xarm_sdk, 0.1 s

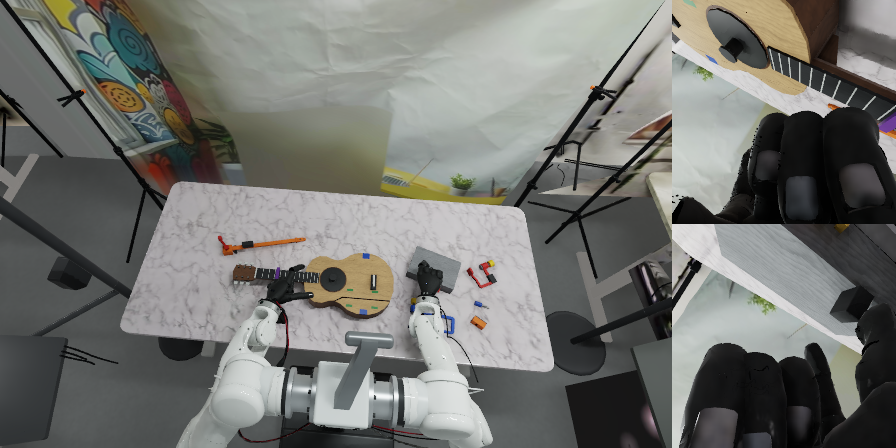R 489 -299 93, 58 15 -80, -80 28 -53, 37, tips 11 -129 212, 27 -163 198, 12 -122 113, 25 -126 115, 25 -115 98. L 371 158 163, 22 -87 -43, 92 33 -21, 93, tips -58 107 197, -54 228 195, -9 130 109, -4 126 98, 9 126 85. Camera -80 13 1416, 50 3 -87, 7 -100 0
right.set_servo_cartesian([489.4, -298.8, 92.7, -146.7, 16.5, -98.5])
right.set_gripper_position(346)
right.move_thumb(10.7, -129.2, 211.9)
right.move_index(27.4, -163.2, 198.3)
right.move_middle(12.3, -121.8, 112.7)
right.move_ring(25.3, -125.8, 114.8)
right.move_little(25.1, -115.0, 98.0)
left.set_servo_cartesian([370.8, 158.3, 163.2, -153.8, 61.1, 133.4])
left.set_gripper_position(850)
left.move_thumb(-58.4, 107.0, 196.6)
left.move_index(-53.7, 228.0, 195.5)
left.move_middle(-8.6, 130.1, 108.9)
left.move_ring(-3.9, 126.4, 97.6)
left.move_little(8.6, 125.7, 85.1)

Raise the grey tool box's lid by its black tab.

right.set_servo_cartesian([492.4, -297.0, 85.6, -145.7, 16.6, -98.9])
right.set_gripper_position(332)
